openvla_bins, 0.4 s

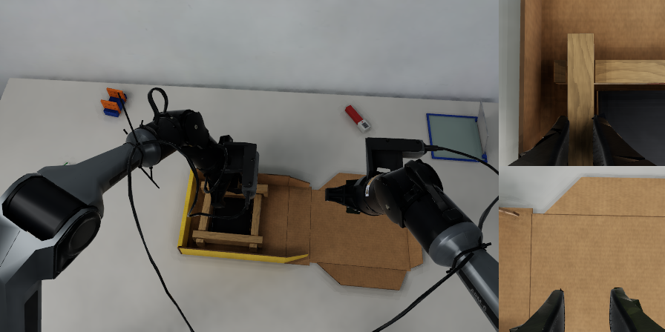R 193 56 731, 0 12 99, 100 4 -1, 25. L -21 40 848, 42 45 79, -9 88 -46, 14. Camera 821, 0 -46 -89

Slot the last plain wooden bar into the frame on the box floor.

128 128 128 128 128 128 67 128 128 129 128 128 128 0
